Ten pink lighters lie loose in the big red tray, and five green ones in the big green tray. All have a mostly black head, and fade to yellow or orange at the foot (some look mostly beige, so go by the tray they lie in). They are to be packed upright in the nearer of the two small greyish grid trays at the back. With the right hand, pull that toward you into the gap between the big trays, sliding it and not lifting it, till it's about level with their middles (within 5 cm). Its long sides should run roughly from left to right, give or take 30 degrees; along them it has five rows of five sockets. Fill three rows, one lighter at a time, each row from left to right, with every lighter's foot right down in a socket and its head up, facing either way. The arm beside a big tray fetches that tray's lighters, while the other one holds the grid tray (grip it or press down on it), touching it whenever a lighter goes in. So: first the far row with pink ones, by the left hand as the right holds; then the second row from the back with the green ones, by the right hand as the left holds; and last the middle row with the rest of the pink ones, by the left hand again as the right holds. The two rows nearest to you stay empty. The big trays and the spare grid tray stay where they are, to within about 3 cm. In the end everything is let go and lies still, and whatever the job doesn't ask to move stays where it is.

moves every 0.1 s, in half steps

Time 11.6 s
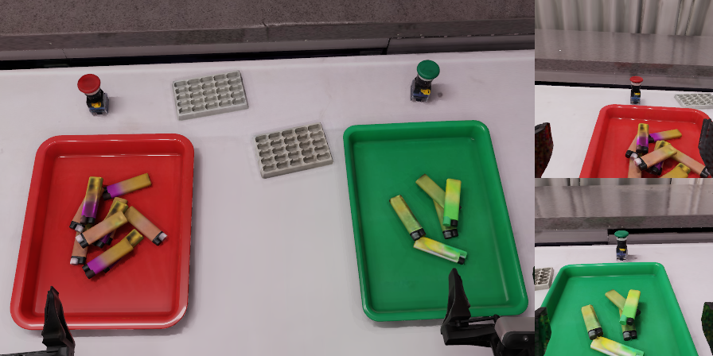C565 R573674300496520598600501504100 L426669292492511599600497508100

R494474508488494491500 L504494506486502499500
R485448515477488481500 L507488514470504500500
R478420529471482474500 L511478523460506500500
R474394539478478471500 L514466529458508502500
R469398550480476471500 L516468533460508502500
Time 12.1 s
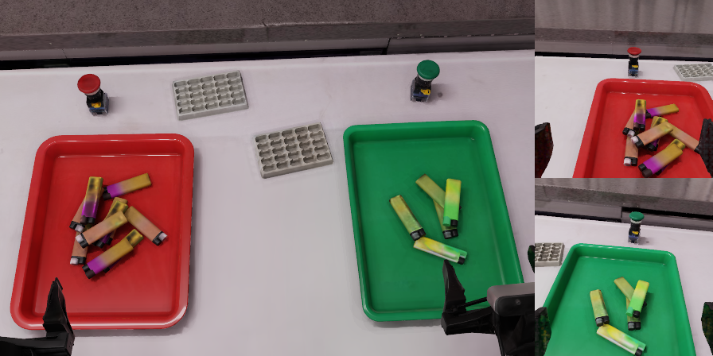C565 R569667303489540591599492515100 L427668295495534594600498506100

R467408558478474471500 L516474537458508502500
R478430545487480479500 L513480527472506500500
R471436549489478483500 L512484529472506500500
R465438556487474483500 L514486533470508502500
R469440548491478485500 L512484529476508503500
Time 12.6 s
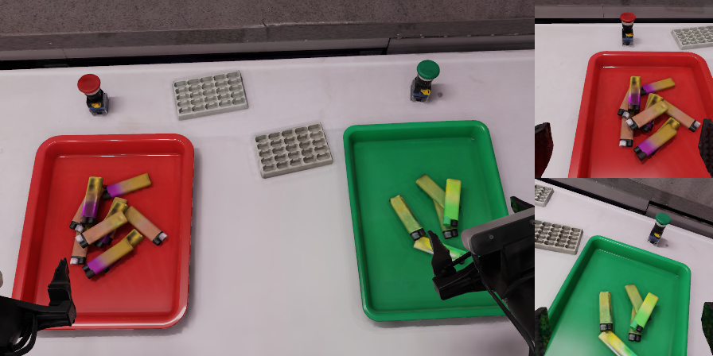C565 R562659313482556581592481534100 L429667301498556583600501502100

R465442554493478488500 L516486531474508501500
R459448560489474487500 L520492535470508498500
R461452554493476490500 L518492531474506499500
R455454556493474490500 L520496531472508498500
R449460559491470489500 L522500533470508498500
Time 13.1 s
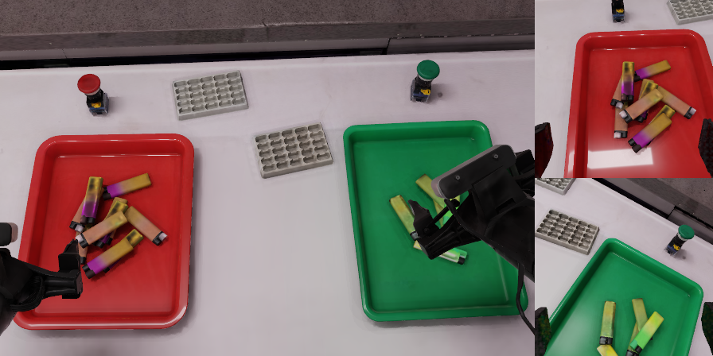C565 R555657324476567570584477550100 L431668307500572570600502498100

R455458552494474492500 L520498529474508499500
R451464555494470494500 L524502529472510498500
R445466557494468494500 L526506531470510498500
R447466549496470496500 L525504527472508498500
R443470549496470498500 L525508525470508498500
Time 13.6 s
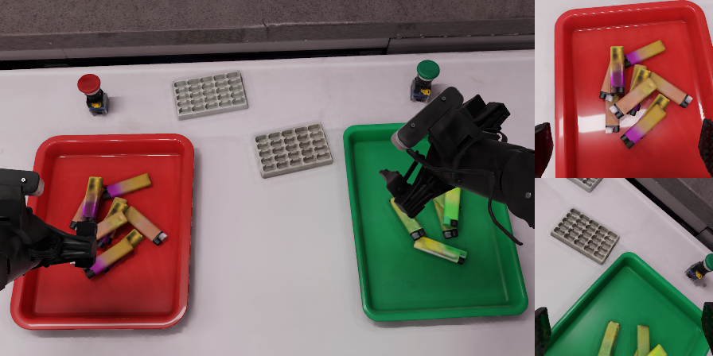C565 R547658335469575559572478566100 L434671314503584554600502492100

R439472549494466498500 L527512525468510498500
R442470543496468498500 L527510521472510498500
R440474541498466500500 L520500507482506499500
R436478541498464502500 L514490495490504497500
R440476535498466502500 L511484489
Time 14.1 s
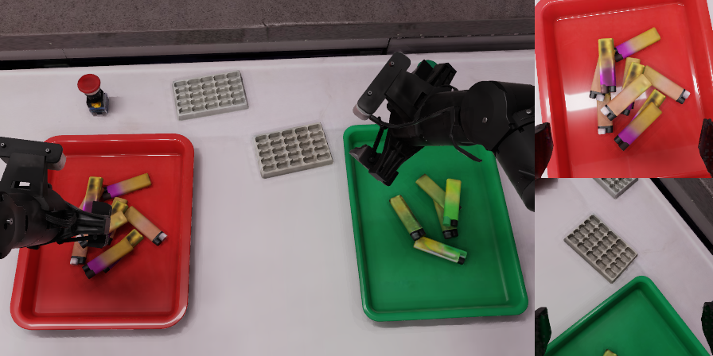C565 R537663346463581546556481580100 L437675320504591541599501488100

R436478533498464504500 L509482486
R432480530500462504500 L507482486
R435476525500464506500 L507482486
R433478522500464508500 L507484488
R431478520500462508500 L504486492
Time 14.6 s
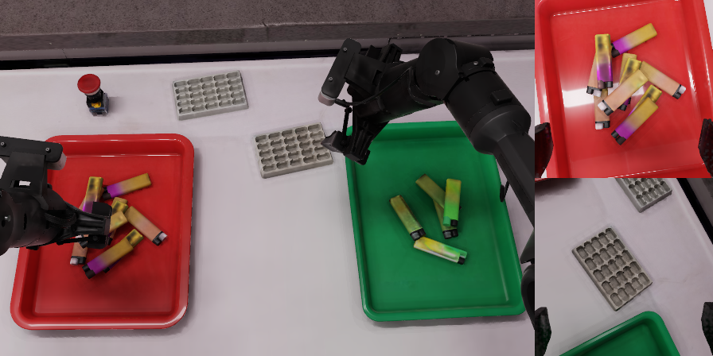C565 R527672356456584532538485591100 L438675319505592539599500487100

R435474515501464510500 L504490496
R433476510501460512500 L502494498
R434474506501460512500
R436470505503462514500
R450452493503472512500
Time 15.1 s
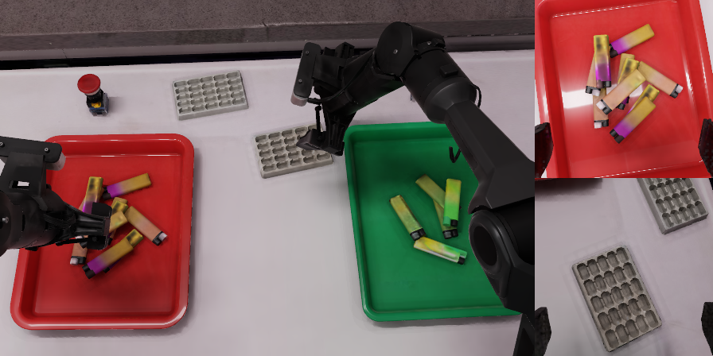C565 R516684363451585518518490598100 L438673318506592539599499487100

R457442488505474514500
R459436486505476514500
R459434486505476514500
R461432484503478514500
R467428482505480514500
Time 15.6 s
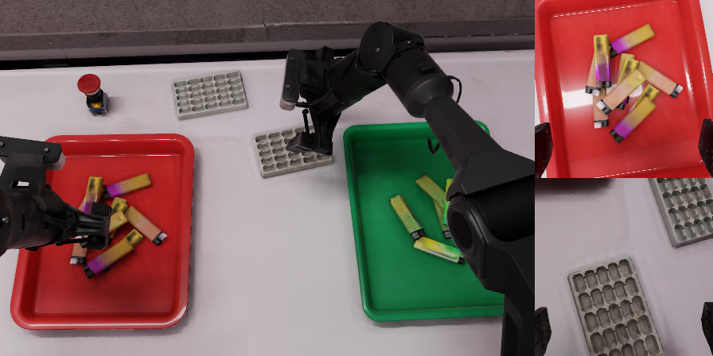C565 R511691365448585511508492599100 L438673318506592539599499487100

R469422480505480514500
R469420482505482516500
R469418482505482516500
R469418482505482516500
R473414481505484514500
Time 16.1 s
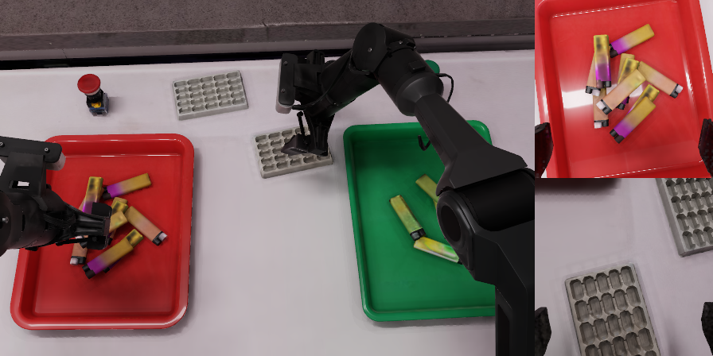C565 R509695366447584508503492600100 L438673318506592539599499487100

R475408479505486514500
R479404477505488514500
R481402477505488514500
R481402477505488514500
R481402477505490514500
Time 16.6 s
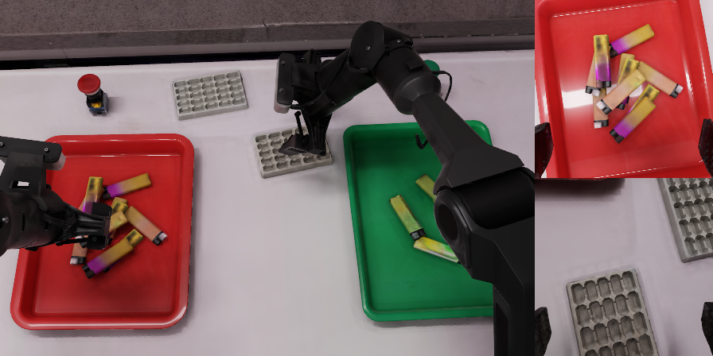C565 R508693365445583506501493600100 L438673318506592539599499487100

R485412479505492512500
R491428481506492508500
R495456488504494504500
R498482492
R500498496
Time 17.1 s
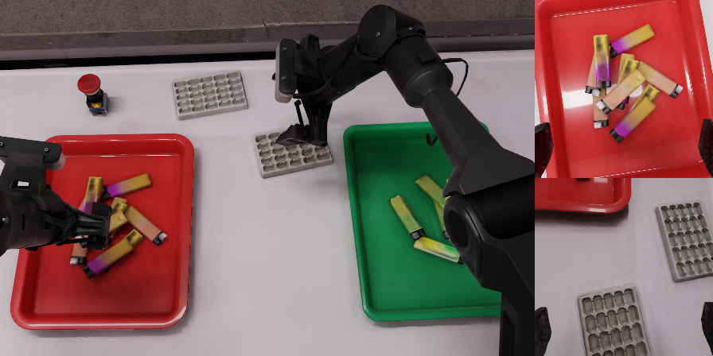C565 R506683363441581507497490599100 L438673318506592539599499487100

hold
hold
R502512500502494498500
R502522500506486498500
R502552500500484498500
R502574500494486496500
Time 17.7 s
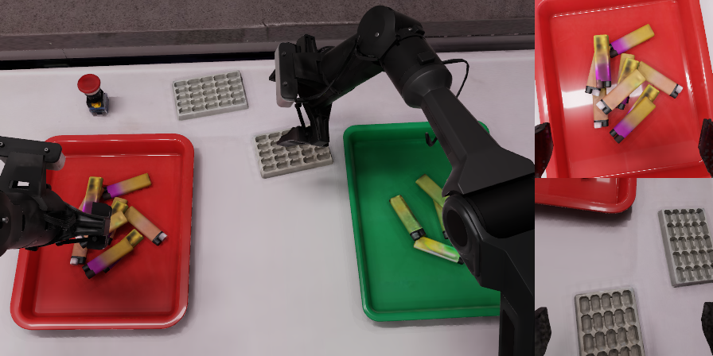C565 R506685363441580505491487599100 L438673318506592539599499487100

R504588498488490495500
R504568498490494495500
R504552498492496498500
R504544500494498498500
R504546500494498498500
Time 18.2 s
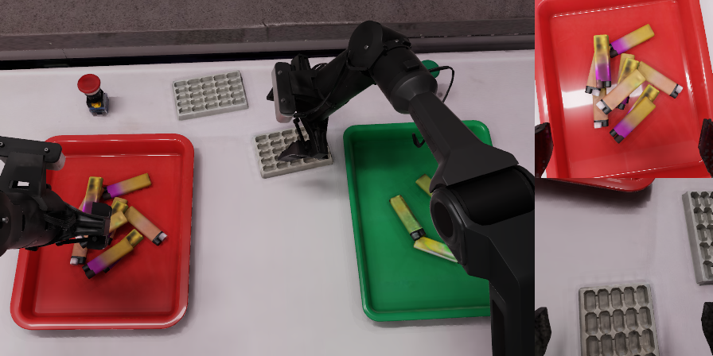C565 R505696362442582499485492599100 L438673318506592539599499487100

R504544500494498498500
R506540502494498498500
R506536502
R504532502
R506530502496500498500
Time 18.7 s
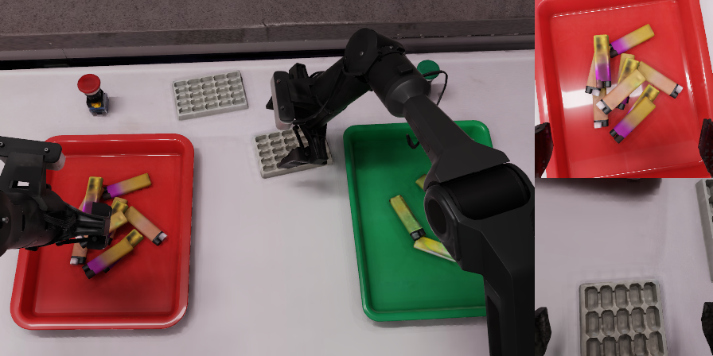C565 R505701362443582496484493598100 L438673318506592539599499487100

R506530502
R506528500
R506522502
R506516502
R506516500
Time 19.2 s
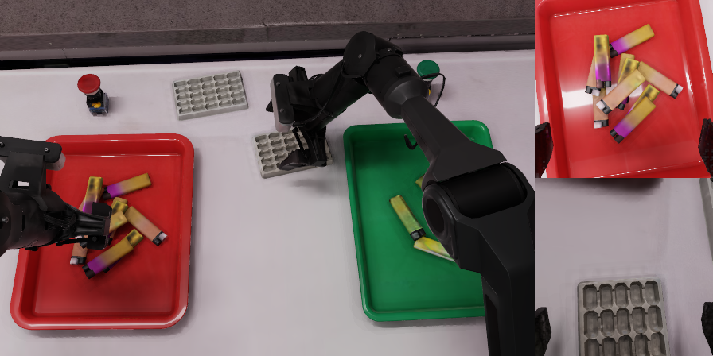C565 R506703362443582496483494598100 L438673318506592539599499487100

R506514500
R506514500
R504512500
R504508500
R504504500
hold
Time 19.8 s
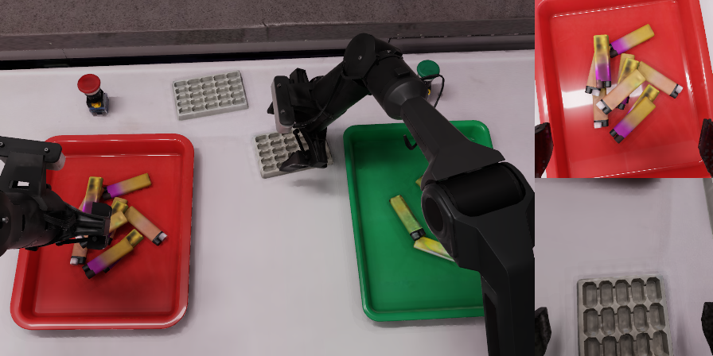C565 R506704362444583495484495599100 L438673318506592539599499487100

hold
hold
hold
R500502500
R502502500
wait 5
R502500500
hold
hold
hold
hold
R494512500498494502500
R490526499496490504500
R490532499496488504500
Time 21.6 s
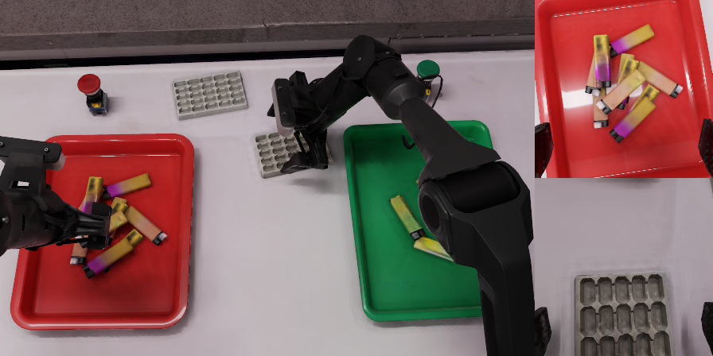C565 R506708363444582492481496598100 L438673318506592539599499487100

R490528497496490504500
R492518498498492504500
R494506500498494504500
R494502500
R496504500
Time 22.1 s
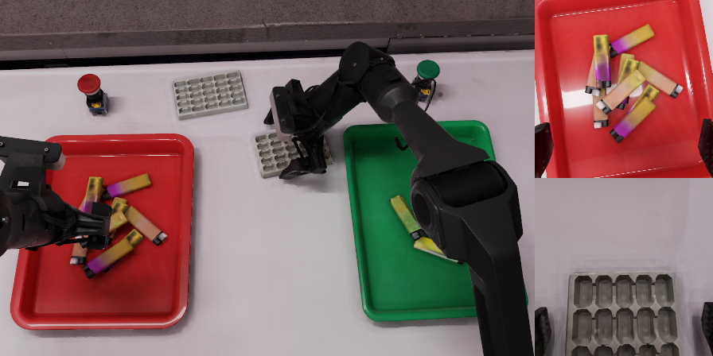C565 R505713363443582489478497598100 L438673318506592539599499487100

R496506496496498500500
R496508496
R496506496
R496502496
R496496496
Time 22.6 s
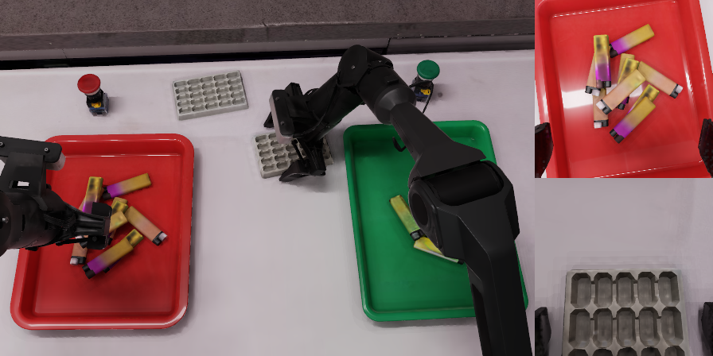C565 R505715363443581488478499597100 L438673318506592539599499487100

R496496496
R496496496
R496496496
R496496496
R496496498
R498498496
R498498496
R498498496
R498498496
R498498496
R500498496
R500498496496498500495
R500498496496498500495
R500498494496498500492
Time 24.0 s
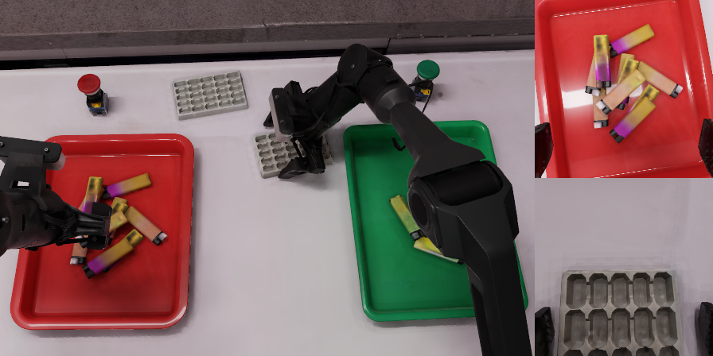C565 R505715363443581489478498598094 L438673318506592539599499487100

R500500492496498500492
R500500492496496500492
R500500492496496500492
R501500490496496500492
R501500490496496500492
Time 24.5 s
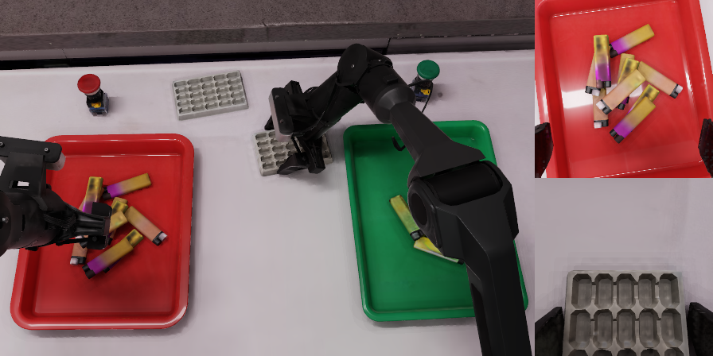C565 R505715363443581489478498598080 L438673318506592539599499487100

R501500490496496500492
R501500490496496500492
R500500492496496500495
R501500490496496500495
R501500490496496500506
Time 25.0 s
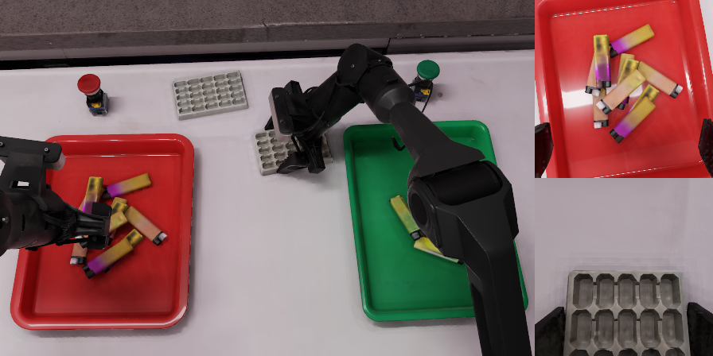C565 R505715363443581489478498598078 L438673318506592539599499487100

R501500490
R495504474494504500500
R490510459494510500500
R485514451494518500500
R480518465502524498500
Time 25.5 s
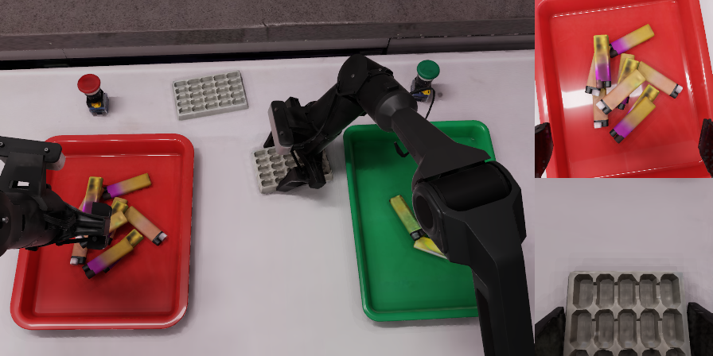C565 R504714353443580481478507597079 L438673318506592539599499487100

R480522491510530497500
R485522515518532495500
R489520525520532495500
R492518530520530495500
R494518532518530495500
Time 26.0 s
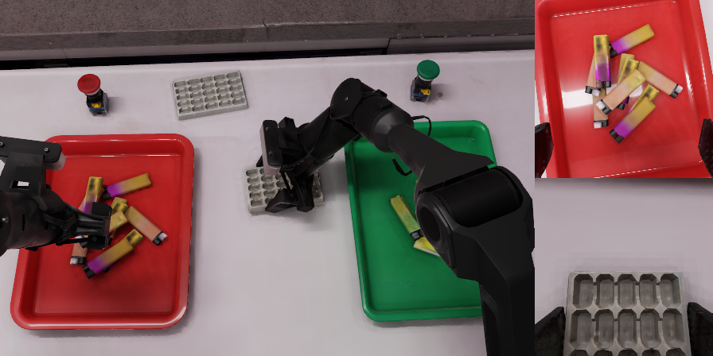C565 R500714345441579484485509599079 L438673318506592539599499487100

R494516534518528495500
R496516536520528495500
R496514536520528493500
R500514542520526493500
R504514546520524493500
